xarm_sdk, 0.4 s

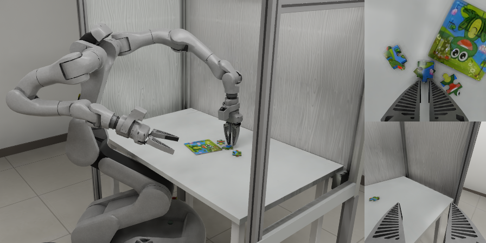R 361 -270 187, 94 -2 -34, -2 -100 1, 119. L 602 174 21, 4 -1 -100, -83 56 -4, 20. Camera 548 -1704 814, -10 93 -34, 99 11 0
right.set_servo_cartesian([361.2, -269.6, 187.1, 178.1, -70.2, 0.7])
right.set_gripper_position(842)
left.set_servo_cartesian([601.6, 174.1, 20.8, -177.8, 1.0, -123.8])
left.set_gripper_position(144)

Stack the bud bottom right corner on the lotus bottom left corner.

left.set_servo_cartesian([542.4, 142.3, 41.3, -178.8, 1.5, -134.8])
left.set_gripper_position(155)
